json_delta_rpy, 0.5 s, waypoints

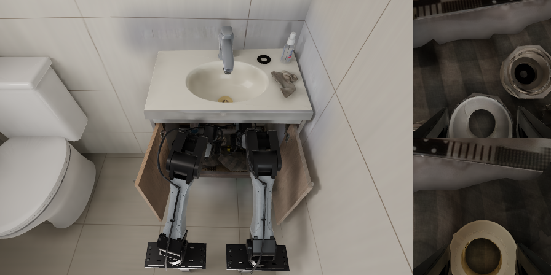R 540 -112 335, 57 8 -82, 12 -99 0, 53. L 506 21 347, 62 -12 -78, -19 -98 0, 56. Camera -114 13 1293, 57 3 -82, 3 -100 -2

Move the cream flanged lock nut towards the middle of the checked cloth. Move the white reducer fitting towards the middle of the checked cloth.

{"right": {"position": {"x": 9.6, "y": -0.2, "z": 28.9}, "rotation": {"roll": -0.1, "pitch": -3.3, "yaw": 0.0}, "grip": 0.55}, "left": {"position": {"x": 7.9, "y": -1.2, "z": 23.2}, "rotation": {"roll": -0.7, "pitch": -2.5, "yaw": 0.1}, "grip": 0.56}}
